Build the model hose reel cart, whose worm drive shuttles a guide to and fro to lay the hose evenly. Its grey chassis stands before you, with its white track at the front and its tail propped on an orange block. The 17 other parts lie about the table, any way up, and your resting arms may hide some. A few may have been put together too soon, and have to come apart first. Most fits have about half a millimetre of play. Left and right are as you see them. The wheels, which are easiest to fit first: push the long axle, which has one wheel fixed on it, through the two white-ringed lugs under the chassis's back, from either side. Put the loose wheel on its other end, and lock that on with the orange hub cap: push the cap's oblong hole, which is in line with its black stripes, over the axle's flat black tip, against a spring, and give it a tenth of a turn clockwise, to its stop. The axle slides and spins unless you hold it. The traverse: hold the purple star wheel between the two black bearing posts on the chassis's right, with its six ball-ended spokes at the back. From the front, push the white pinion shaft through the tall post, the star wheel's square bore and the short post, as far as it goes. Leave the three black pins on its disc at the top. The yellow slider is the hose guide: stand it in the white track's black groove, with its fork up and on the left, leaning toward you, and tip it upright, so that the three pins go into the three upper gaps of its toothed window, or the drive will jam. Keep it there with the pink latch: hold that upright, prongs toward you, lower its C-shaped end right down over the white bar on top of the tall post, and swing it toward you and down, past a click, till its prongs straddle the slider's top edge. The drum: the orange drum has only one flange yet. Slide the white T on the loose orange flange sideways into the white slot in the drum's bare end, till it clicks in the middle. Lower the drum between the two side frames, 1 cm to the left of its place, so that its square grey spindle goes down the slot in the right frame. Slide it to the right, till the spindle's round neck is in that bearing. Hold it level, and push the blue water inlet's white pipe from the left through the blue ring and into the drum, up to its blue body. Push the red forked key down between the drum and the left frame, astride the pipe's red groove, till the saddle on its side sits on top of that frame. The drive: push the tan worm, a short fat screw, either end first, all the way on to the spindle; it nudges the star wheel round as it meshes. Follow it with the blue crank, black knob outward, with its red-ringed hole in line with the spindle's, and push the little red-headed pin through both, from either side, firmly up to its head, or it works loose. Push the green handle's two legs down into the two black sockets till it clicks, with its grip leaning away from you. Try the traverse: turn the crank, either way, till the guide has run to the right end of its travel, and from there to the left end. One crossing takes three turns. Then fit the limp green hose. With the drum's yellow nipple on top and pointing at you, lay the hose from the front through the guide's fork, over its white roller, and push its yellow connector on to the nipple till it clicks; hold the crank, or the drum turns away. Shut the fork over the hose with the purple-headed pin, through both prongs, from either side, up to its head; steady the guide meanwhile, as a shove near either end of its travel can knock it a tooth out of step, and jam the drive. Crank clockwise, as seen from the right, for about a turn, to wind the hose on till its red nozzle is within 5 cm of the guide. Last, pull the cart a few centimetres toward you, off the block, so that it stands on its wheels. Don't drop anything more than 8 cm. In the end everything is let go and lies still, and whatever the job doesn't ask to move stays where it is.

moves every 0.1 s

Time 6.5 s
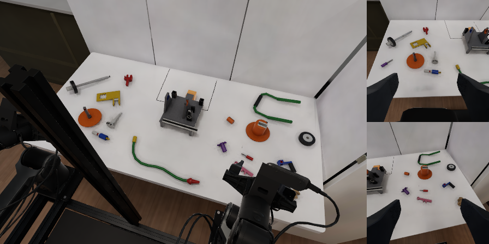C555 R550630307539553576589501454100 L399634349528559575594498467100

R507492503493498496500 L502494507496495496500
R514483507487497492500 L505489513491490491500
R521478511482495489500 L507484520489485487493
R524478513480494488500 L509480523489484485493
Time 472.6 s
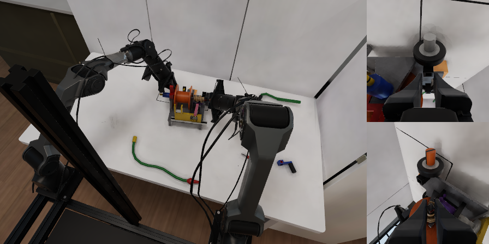C555 R524670401459562566487568428013 L492675421549587492516500599018

R500500500500500500488 L501505500
R500500500500500500488 L501505500
R500500500500500500488 L501505500
R499501500493500501490 L501505500
R499501500487500502490 L501505500
R500501499481500503490 L501505500
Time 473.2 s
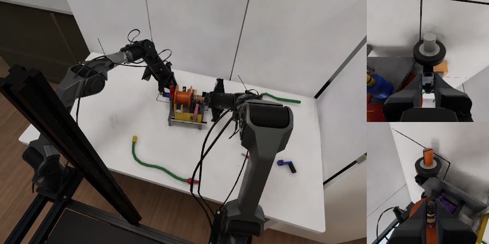C555 R524670401458567561487562423013 L492675421549587492516500599018

R500502499479500504490 L501505500
R500502499478500504490 L501505500
R500502498478500504490 L501505500
R499501498478501504490 L501505500
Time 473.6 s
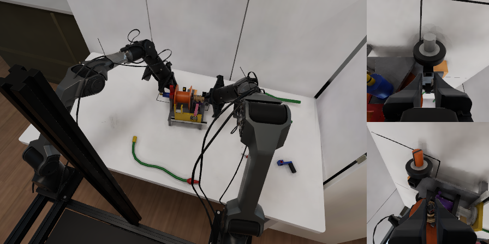C555 R524670400455578544486543411013 L492675421549587492516500599018

R499501498478501504490 L501504500
R499501497478501504490 L501504500
R499501497478501504490 L501505500
R499500497478501504490 L501505500
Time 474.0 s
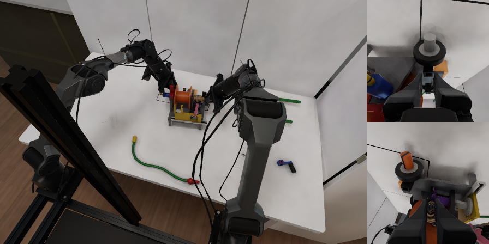C555 R523670400453584525485520403013 L492675421549587492516500599018

R499500497478501504490 L501505500
R499500498485501503490 L501504500
R499500498492501502490 L501504500
R499500499497501501490 L501505500
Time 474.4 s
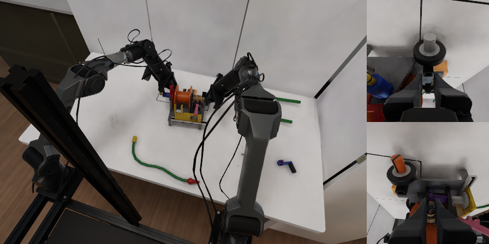C555 R523670399451586513484506402013 L492675421549587492516500599018

L501505500
L501505500
L501505500
L501505500
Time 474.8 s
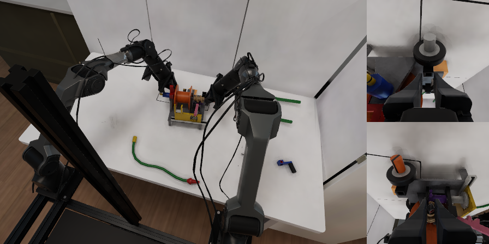C555 R523670399451586513483505402013 L492675421549587492516500599018

L501505500
L501505500
L501504500
R500500500500500500514 L501504500
R500500500500500500510 L501505500
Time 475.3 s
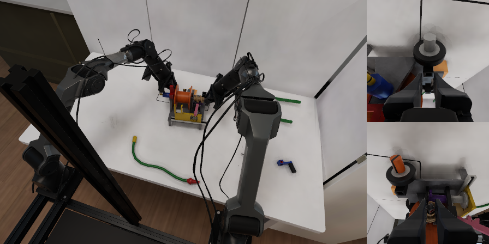C555 R523670399451586512483505401014 L492675421549587492516500599018

R500500500500500500507 L501505500
R500500502 L501505500
R501500503 L501505500
R501500503 L501505500
R500500504507501499500 L501505500
R499499504514501498500 L501504500
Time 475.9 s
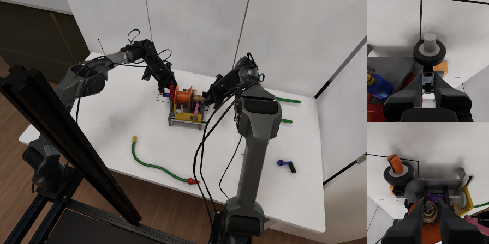C555 R523671398450586513484506402022 L492675421549587492516500599018

R499499504519500497500 L501504500
R498498504521500497500 L501505500
R499498504522500496500 L501505500
R500498504521500496500 L501505500
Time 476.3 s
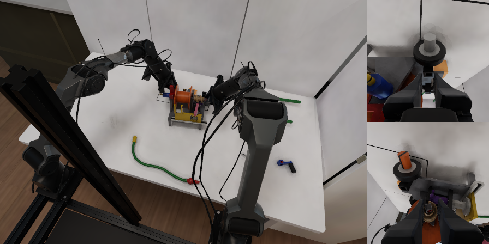C555 R523671399453582531484527405022 L492675421549587492516500599018

R500498504522500496500 L501504500
R500498504521500496500 L501505500
R500498503515500497500 L501505500
R500498502508500498500 L501504500
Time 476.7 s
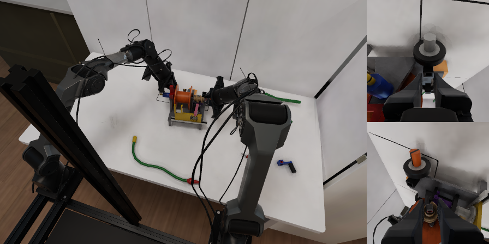C555 R523671400455576547484545412022 L492675421549587492516500599018

R500497501504500499477 L501505500
R499498500502500499477 L501504500
R500499499501500499490 L501505500
R499499499501500499490 L501504500
